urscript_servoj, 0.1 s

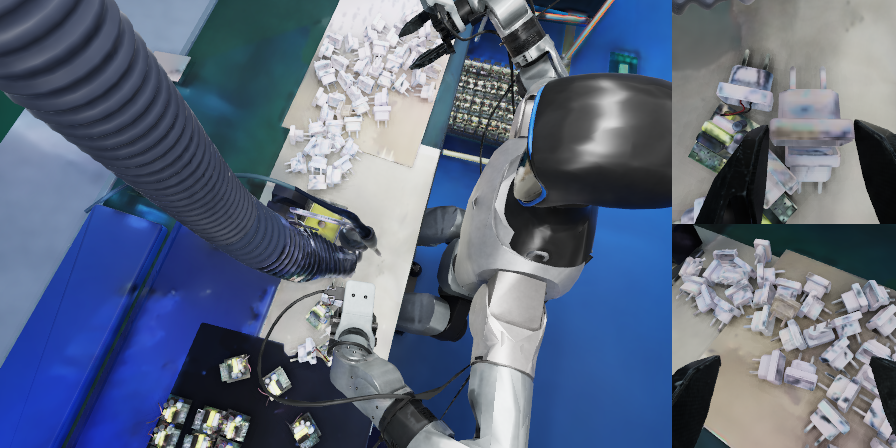R joints 8 -57 -49 1 18 42 82, 224 -354 173, 69 41 -59, 46 -88 -7, 82. L joints -1 106 -23 -30 -43 12 -42, 177 174 73, 8 -49 -87, -99 -16 1, 43. Camera 194 236 758, 10 -30 -95, -95 -30 0
servoj([0.1467, -0.9923, -0.8584, 0.0192, 0.3079, 0.7395, 1.4268]) # right
rq_move(0) # right
servoj([-0.0140, 1.8434, -0.3963, -0.5305, -0.7551, 0.2012, -0.7248]) # left
rq_move(123) # left

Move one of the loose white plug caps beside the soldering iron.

servoj([0.1505, -0.9866, -0.8581, 0.0088, 0.3095, 0.7378, 1.4281]) # right
servoj([-0.0114, 1.8416, -0.3965, -0.5349, -0.7590, 0.1976, -0.7205]) # left
rq_move(255) # left
